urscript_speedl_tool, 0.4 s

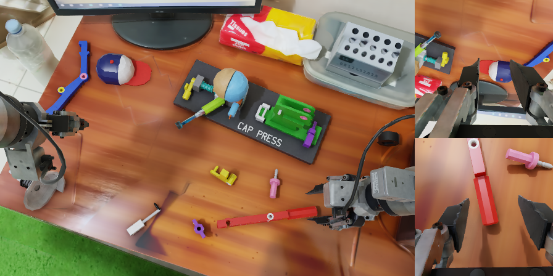R 206 780 108, -50 86 2, 4 1 100, 49. L -226 634 229, 20 93 32, -98 16 13, 30. Camera 842, 0 95 31, 100 0 0

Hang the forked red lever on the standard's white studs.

speedl(in_tool([0.001, -0.023, 0.001, 0.20, 0.01, -0.34]), a=5) # right
rq_move(116) # right
speedl(in_tool([0.000, 0.000, 0.000, 0.00, 0.00, 0.00]), a=5) # left
rq_move(169) # left
